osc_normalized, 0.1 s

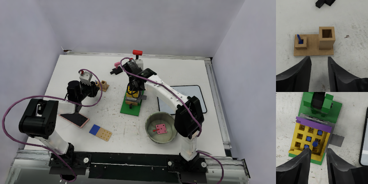R 373 -31 158, 58 8 -81, 13 -99 -1, 23. L 419 227 81, 87 -35 -34, -35 -94 6, 27. Camera -152 -48 935, 54 1 -84, 3 -100 1

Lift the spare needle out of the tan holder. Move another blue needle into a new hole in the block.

[-0.003, 0.002, -0.002, -0.004, -0.006, -0.003, 0.49, 0.013, 0.015, -0.005, 0.002, -0.009, 0.010, 0.43]
